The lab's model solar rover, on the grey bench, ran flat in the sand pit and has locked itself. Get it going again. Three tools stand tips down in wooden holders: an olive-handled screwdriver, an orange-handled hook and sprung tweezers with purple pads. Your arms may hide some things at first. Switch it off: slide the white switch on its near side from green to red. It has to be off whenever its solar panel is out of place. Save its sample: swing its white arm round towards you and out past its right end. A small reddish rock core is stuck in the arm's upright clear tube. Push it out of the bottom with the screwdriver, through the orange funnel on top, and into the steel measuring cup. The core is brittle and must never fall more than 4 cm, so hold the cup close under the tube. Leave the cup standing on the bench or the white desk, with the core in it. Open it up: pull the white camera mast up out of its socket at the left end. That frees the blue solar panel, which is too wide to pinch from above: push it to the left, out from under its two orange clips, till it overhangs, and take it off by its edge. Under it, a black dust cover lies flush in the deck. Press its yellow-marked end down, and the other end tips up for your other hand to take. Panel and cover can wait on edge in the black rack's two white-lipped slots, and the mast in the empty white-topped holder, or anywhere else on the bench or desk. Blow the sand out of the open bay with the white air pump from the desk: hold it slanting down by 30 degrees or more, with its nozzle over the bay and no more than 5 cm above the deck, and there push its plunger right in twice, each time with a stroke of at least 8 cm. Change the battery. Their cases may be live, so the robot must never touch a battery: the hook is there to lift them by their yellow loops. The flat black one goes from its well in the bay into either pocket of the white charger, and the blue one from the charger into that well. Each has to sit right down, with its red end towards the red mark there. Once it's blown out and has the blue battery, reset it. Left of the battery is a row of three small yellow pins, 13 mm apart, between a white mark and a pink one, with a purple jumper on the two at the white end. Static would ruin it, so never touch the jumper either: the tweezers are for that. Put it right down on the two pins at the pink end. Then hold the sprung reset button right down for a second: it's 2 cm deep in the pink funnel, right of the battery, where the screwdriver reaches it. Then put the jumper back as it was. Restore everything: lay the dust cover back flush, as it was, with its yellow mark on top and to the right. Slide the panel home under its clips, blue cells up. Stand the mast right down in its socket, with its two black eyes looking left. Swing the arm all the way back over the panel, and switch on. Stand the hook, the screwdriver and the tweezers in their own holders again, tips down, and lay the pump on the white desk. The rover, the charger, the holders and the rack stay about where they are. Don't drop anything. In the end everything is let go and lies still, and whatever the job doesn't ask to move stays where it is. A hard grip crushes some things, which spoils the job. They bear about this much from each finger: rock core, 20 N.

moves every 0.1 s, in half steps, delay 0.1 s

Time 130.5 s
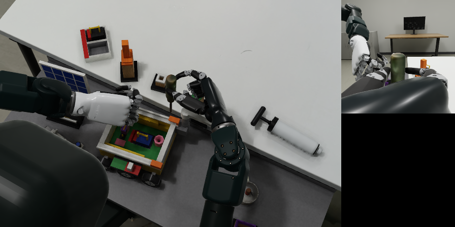C564 R508747399411497546546501589024e521759297 L475775394527589537588493452024e381716378

R578452562508540498490 L505498504
R546478536509524500490 L505500497
R513496520509510500490 L503500496
R499494510507502501490
R491482505507500501490
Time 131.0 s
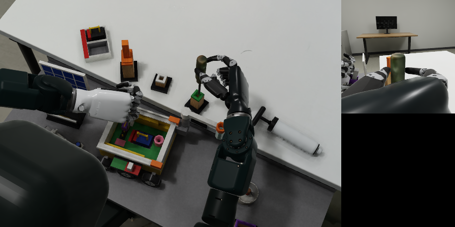C564 R520750407423498563563502577024e521756301 L476775395527589538588493452024e382716378

R490474503509498500490
R493472504509498500490
R493472504509498500490
R493472504509498500490
R493478504506500499490
